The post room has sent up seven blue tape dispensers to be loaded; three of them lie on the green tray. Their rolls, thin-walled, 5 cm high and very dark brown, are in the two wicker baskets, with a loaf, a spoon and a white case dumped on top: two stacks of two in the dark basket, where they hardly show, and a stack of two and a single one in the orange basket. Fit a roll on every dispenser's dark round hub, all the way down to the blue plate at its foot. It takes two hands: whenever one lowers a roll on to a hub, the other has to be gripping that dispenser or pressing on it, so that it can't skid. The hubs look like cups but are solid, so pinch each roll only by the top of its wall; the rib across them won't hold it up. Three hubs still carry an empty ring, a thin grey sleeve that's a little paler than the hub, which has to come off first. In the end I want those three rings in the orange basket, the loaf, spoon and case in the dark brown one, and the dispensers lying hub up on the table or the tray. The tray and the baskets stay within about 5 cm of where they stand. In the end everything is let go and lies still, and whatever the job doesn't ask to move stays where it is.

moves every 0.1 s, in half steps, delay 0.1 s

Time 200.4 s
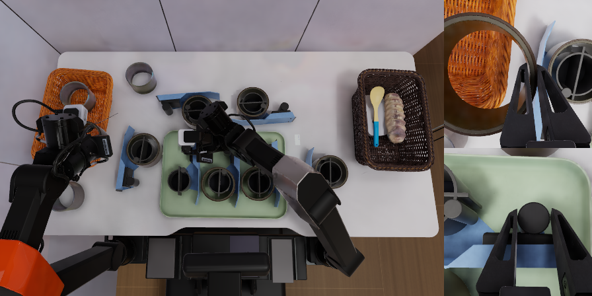C579 R469698292425567499498499600026 L420674294498586551600501504007

L566496462504528500494
L566498462504528500494
L564500461504526500494
L566500462504526500494
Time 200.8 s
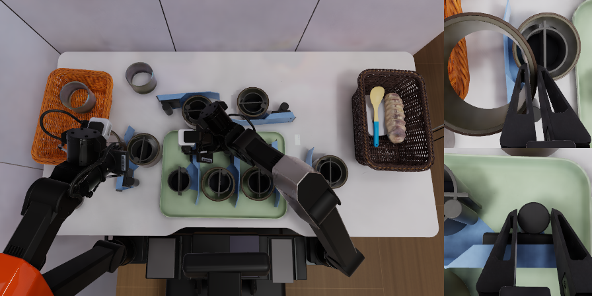C579 R469698292425567499498499600026 L433675287507586551599501486007

L567500460503528499494
L567500460503528499494
L564502461503528499494
L566502462503528499494
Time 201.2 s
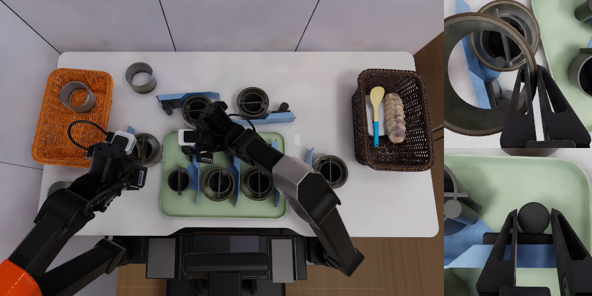C579 R469698292425567499498499600026 L445677280515586549595501468007

L566502462503526499494
L566502462503528499494
L566504462501528498494
L563506463501526498494
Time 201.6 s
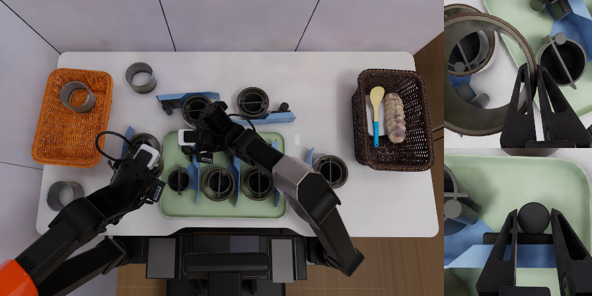C579 R469698292425567499498499600026 L458677272524585546588501452007

L557506467500524500494
L551508471500522500494
L543506478500518500494
L537504482500514500494
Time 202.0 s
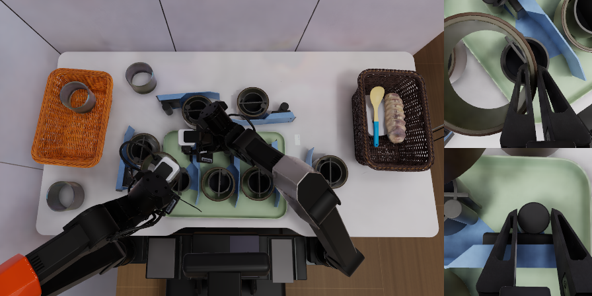C579 R469698292425567499498499600026 L468678266532585542579500439007

L529504485502510501494
L526504486502510501494
L523504489500510500494
L519504491500508500494
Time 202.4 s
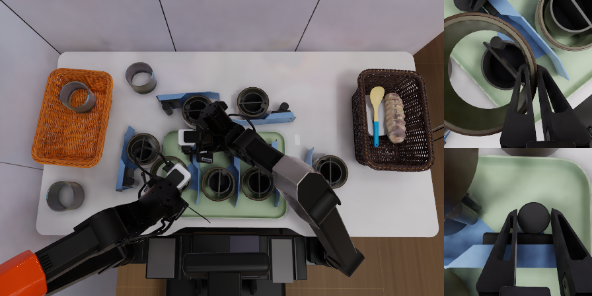C579 R469698292425567499498499600026 L473679263534585540575501434007

L513508495
L511510496
L507512499
L503514499
